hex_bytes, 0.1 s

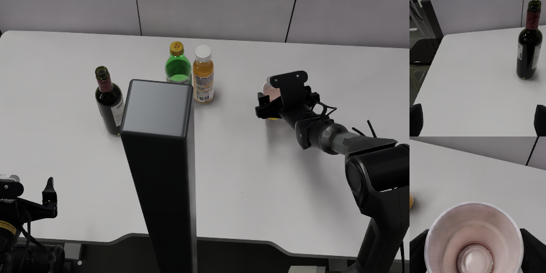R 170 1001 666, -23 57 79, 96 0 27, 73. L -337 857 374, -8 49 87, 99 15 1, 99. Camera 1122, 0 88 48, 100 0 0

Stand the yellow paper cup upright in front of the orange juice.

800800800800800800469800800800800800800000
